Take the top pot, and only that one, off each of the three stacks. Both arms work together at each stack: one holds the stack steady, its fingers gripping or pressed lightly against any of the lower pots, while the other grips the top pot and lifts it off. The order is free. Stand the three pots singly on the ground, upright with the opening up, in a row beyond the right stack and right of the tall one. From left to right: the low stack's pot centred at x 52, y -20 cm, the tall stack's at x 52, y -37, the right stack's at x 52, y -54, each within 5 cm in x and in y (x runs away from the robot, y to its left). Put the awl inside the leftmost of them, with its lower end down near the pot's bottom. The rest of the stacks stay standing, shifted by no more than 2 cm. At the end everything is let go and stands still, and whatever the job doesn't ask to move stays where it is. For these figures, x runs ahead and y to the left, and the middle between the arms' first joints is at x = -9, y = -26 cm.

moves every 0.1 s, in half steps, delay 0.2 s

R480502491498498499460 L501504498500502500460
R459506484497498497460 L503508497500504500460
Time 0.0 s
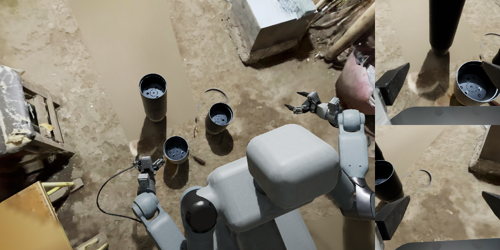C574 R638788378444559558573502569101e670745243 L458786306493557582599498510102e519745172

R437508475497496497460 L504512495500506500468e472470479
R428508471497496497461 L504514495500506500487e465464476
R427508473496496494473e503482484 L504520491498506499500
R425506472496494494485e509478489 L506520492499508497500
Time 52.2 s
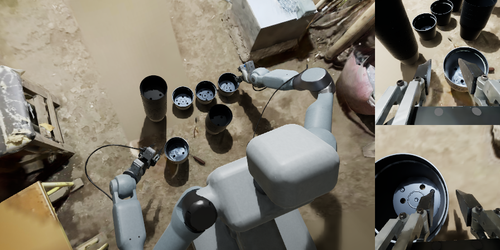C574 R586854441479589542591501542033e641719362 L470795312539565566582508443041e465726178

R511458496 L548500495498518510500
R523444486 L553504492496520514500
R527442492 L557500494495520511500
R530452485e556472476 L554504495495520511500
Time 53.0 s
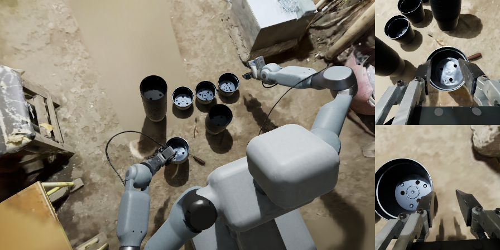C574 R598837438480589542591501542033e657708357 L490797310543576549560517422041e453718185

R525478487 L551516493495520511500
R506492492 L544522493496520509500
R493498495 L550538495496526515500
R497498497 L541528491495520511500
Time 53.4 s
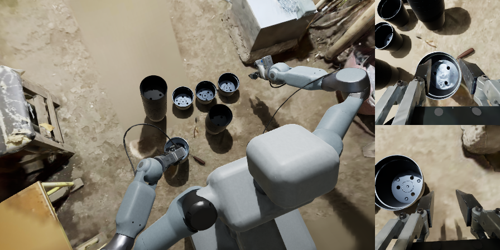C574 R603833436480588542591501542033e663705353 L500802309541582541545520413041e443713196

L533538488496522515500e497562533
L543552492494528519500
L540530502497518507500
L530532506499518508500
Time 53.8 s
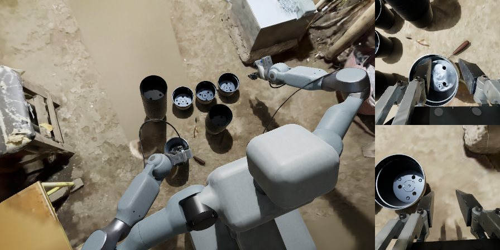C574 R603833435479588542591501542033e663705353 L507811306537588529527520406041e438718207

L524556499495524517500
L527540498496516509500
L522540501496518509500
L516558498495526517500
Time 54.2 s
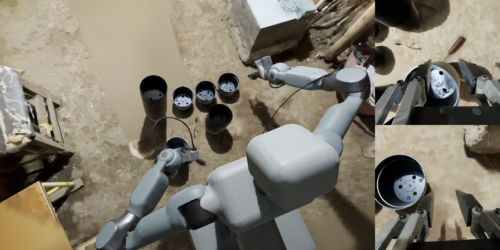C574 R602833435479588542591501542033e663705353 L513818307534591523513519403041e442736213

L522544499496518509500
L518544499495518511500e525550528
L516560498495524517500e531560539
L522542499496518509500
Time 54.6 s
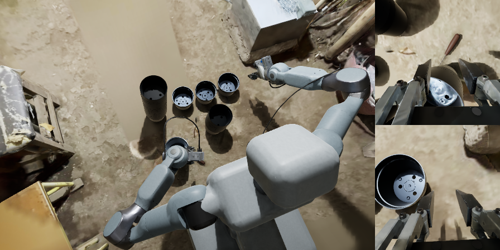C574 R603833435479588542591501542033e663705353 L514828306527595516496517402041e445745219

L517546496495518511500
L515560500495524517500
L521544496496518509500
L517544496495518511500
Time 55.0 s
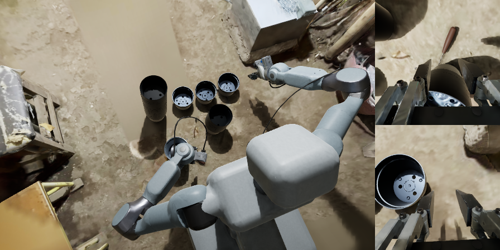C574 R603833435479588542591501542033e663705353 L518839306519598509479513403041e450754227

L513556499496524515500e515526556
L521546496495518511500e508518551
L508538497497516512500
L509538499497516512500
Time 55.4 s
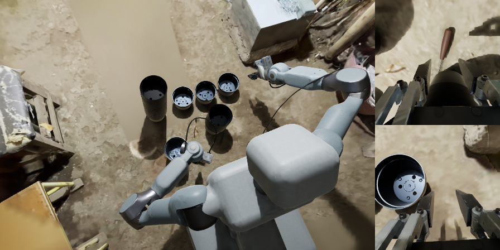C574 R603833435479588542591501542033e663705353 L522848305512599504466508406041e453760235

L514538497496516509500
L510530498497512507500e505506539
L504520500498508506500e496498535
L504516502498506504500
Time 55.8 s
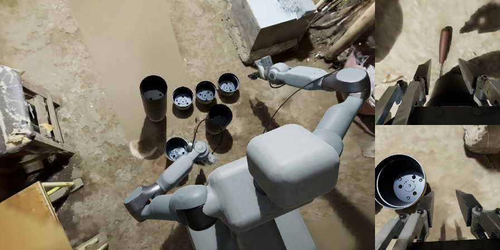C574 R603833435479588542591501542033e663705353 L523854305505600501456503410041e455762242

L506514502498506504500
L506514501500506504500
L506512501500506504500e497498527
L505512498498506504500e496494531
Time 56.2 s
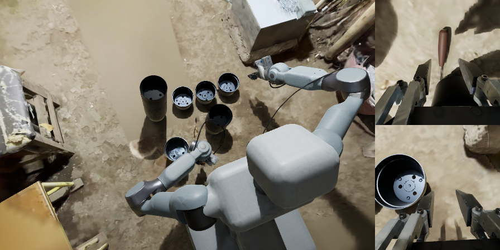C574 R603833435479588542591501542033e663705353 L524857305502600500452501412041e456763247

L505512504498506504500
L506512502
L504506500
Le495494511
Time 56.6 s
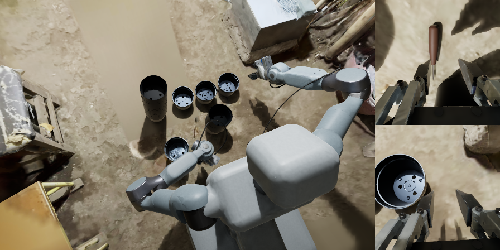C574 R603833435479588542591501542033e663705353 L525860305500600498449499414041e456762251

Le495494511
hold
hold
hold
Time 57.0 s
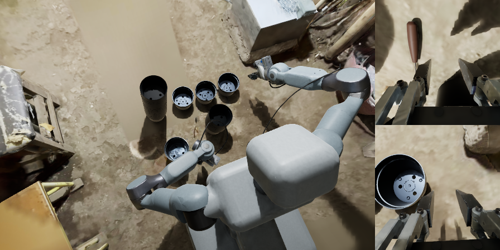C574 R603833435479588542591501542033e663705353 L525860305500600498449499414041e456763253

L512506507502502501500
L524512515
L545522526500504500500
L554528532500506500500e540522554
L542522524e529512549
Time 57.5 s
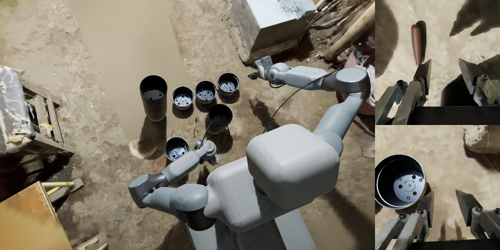C574 R603833435479588542591501542033e663705353 L530862308500600499448499415041e459764256

L525530517
L520536515499502502500
L521536511
L516530509500502500500
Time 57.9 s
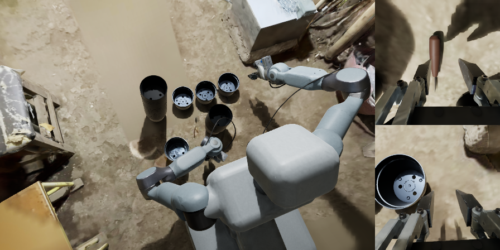C574 R603833435479588542591501542033e663705353 L537868312500600499445499416041e465767263

L509522504
L504518500e504498515
L504518500e504496517
L501516503
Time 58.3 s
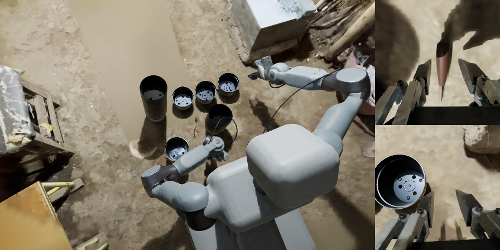C574 R603833435479588542591501542033e663705353 L539873313500600499445499417041e468769265

L501514503
L502512501
L503514497
L503514497
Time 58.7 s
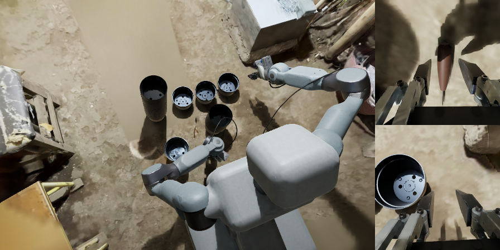C574 R603833435479588542591501542033e663705353 L539875314500600500445499417041e469769266

L503510497
L503504497
L505500498
L505500498e501498509
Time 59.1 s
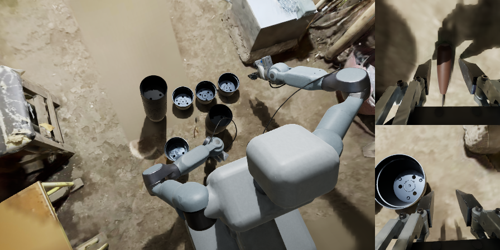C574 R603833435479588542591501542033e663705353 L539877314500600499445499417041e469769266

L505500498
hold
L504498502
L504498502
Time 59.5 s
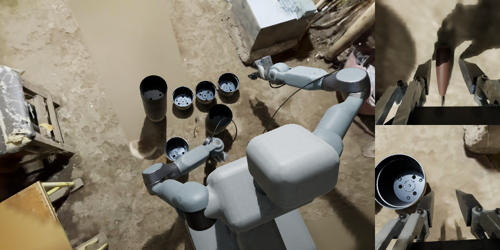C574 R603833435479588542591501542033e663705353 L539877313500600499445499417041e469769267

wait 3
L502500501500502500460
L502500501500502500460
L502500501500500500471
L500500500500500500480
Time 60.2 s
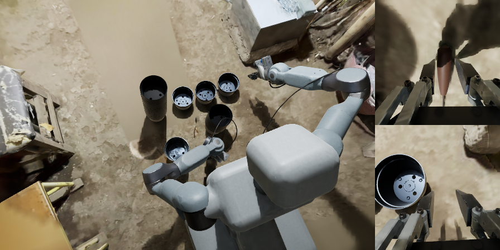C574 R603833435479588542591501542033e663705353 L540877314500600499444499417021e469769267

L498500499500500500480
L498500499500500500480
L498478499
L498454499
L501416503
L505390504
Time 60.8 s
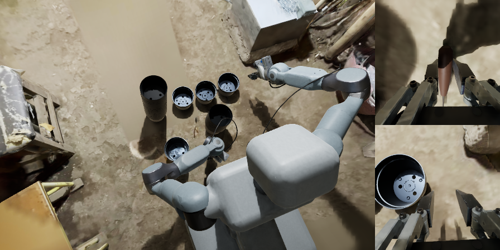C574 R603833435479588542591501542033e663705353 L539873313499600499444499417021e467767268

L508394508
L508412508
L503454503
L503482503e493490512
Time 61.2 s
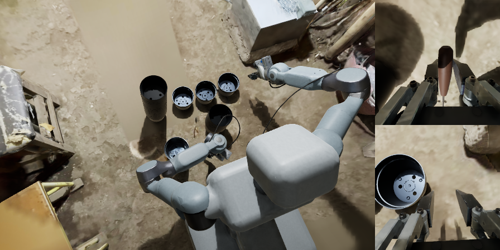C574 R603833435479588542591501542033e663705353 L539854313499600499444499417021e463764270

L498498499e496492509
hold
hold
hold
